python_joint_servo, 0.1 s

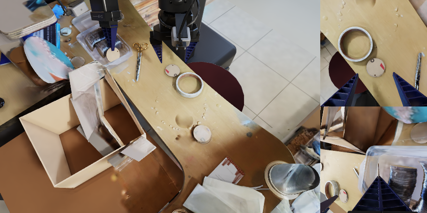R joints -56 -11 62 -62 -41 42 -28, 432 127 52, 39 46 -80, 10 -88 -46, 1. L joints -12 34 -23 -110 14 95 5, 317 293 52, 21 27 -94, 79 -62 0, 73. Camera 626 575 549, -30 -34 -89, -75 67 0
right.servo_j([-0.984, -0.185, 1.077, -1.084, -0.716, 0.730, -0.493])
right.gripper.move(0.001)
left.servo_j([-0.207, 0.592, -0.398, -1.920, 0.241, 1.658, 0.093])
left.gripper.move(0.073)

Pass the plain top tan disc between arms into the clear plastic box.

right.servo_j([-0.984, -0.185, 1.077, -1.082, -0.718, 0.730, -0.495])
right.gripper.move(0.000)
left.servo_j([-0.203, 0.583, -0.410, -1.884, 0.224, 1.621, 0.090])
left.gripper.move(0.074)
